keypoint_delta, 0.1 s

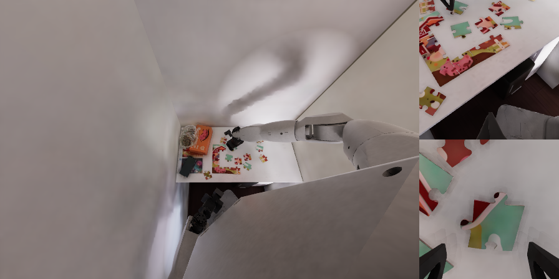R 180 944 398, 0 100 0, 82 -1 57, 69. L 47 801 59, 47 63 62, 79 1 -61, 0. Base. Head -38 65. Camera 983, 0 90 44, 100 0 0

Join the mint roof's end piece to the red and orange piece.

R505519481495499492509502487 L500500500500500500500499500 B500500500 E500500
